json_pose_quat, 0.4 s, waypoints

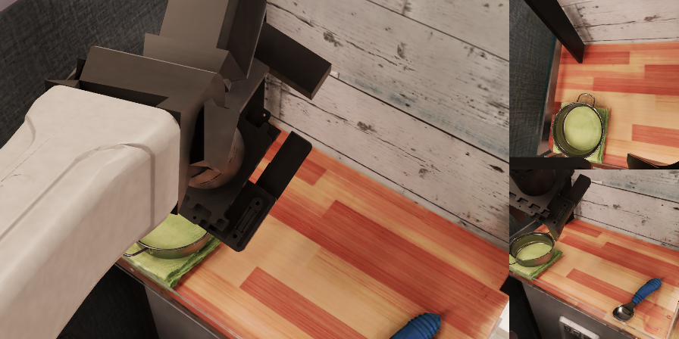R 229 109 116, 49 26 -83, 9 -96 -25, 74. Camera -5 -131 587, 49 37 -79, 60 -80 0
{"arm": {"position": [0.229, 0.109, 0.116], "rotation": [0.132, -0.957, -0.010, -0.259], "gripper": 0.074}}

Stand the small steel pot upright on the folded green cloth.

{"done": true}
